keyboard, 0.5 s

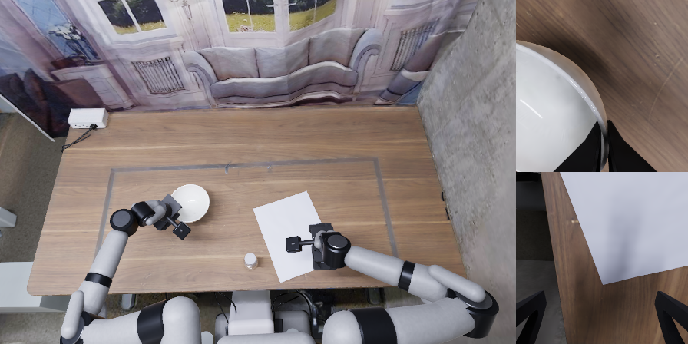R 178 1081 264, 0 100 -3, -4 3 100, 89. L -296 1129 397, 15 97 18, -67 23 -71, 5. Camera 1221, -1 89 45, 100 1 0

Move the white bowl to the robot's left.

L> a23 s10 x5
